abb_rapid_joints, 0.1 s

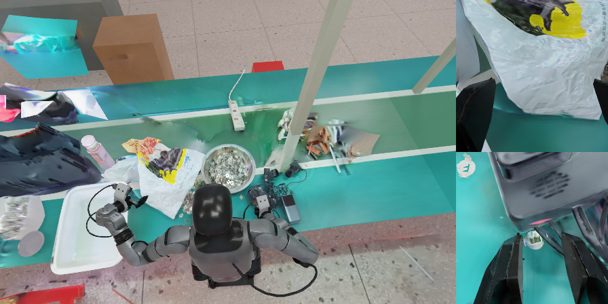R joints 20 -53 20 -36 54 26 -27, 180 -181 15, 65 12 -75, 19 -98 1, 31. L joints 7 59 56 -4 -13 45 -83, 224 348 183, 71 -41 -57, -47 -88 5, 80. Camera -187 -33 1151, 52 -1 -85, -6 -100 -2
T_ROB_R: MoveAbsJ [20.2,-53.3,20.2,-36.4,53.7,26.3,-27.1], vmax, fine, tool0;
T_ROB_R: g_MoveTo 30.8;
T_ROB_L: MoveAbsJ [7.1,59.1,55.9,-3.7,-12.6,45.5,-83.2], vmax, fine, tool0;
T_ROB_L: g_MoveTo 79.8;

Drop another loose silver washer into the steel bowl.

T_ROB_R: MoveAbsJ [19.8,-52.0,22.0,-35.1,51.6,25.4,-26.3], vmax, fine, tool0;
